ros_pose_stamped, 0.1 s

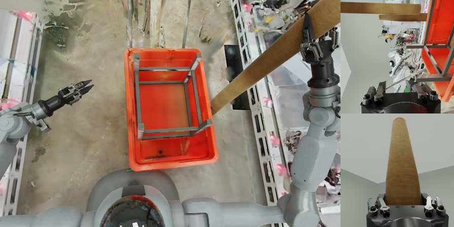R 512 -435 1192, 73 44 53, 52 -86 0, 67. L 515 173 746, 56 -83 0, 0 0 -100, 43. Camera 153 1 1533, 29 -17 -94, -5 -98 17
right_pose: {position: {x: 0.5120, y: -0.4346, z: 1.1921}, orientation: {x: -0.468, y: -0.129, z: -0.842, w: 0.236}}
right_gripper: {position: 0.0671}
left_pose: {position: {x: 0.5148, y: 0.1733, z: 0.7459}, orientation: {x: -0.209, y: 0.676, z: -0.675, w: 0.207}}
left_gripper: {position: 0.0430}

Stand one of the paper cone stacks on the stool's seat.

right_pose: {position: {x: 0.5181, y: -0.3991, z: 1.1896}, orientation: {x: -0.466, y: -0.143, z: -0.836, w: 0.252}}
right_gripper: {position: 0.0260}
left_pose: {position: {x: 0.5147, y: 0.1731, z: 0.7461}, orientation: {x: -0.208, y: 0.677, z: -0.675, w: 0.206}}
left_gripper: {position: 0.0433}
